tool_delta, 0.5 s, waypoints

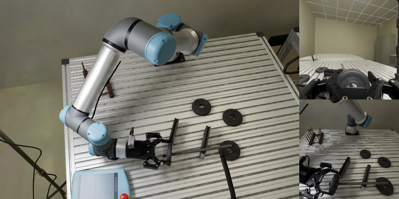R 81 1017 414, 100 -1 -7, -7 0 -100, 85. Camera 1126, 0 84 55, 100 0 0

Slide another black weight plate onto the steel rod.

R501502515497500500491
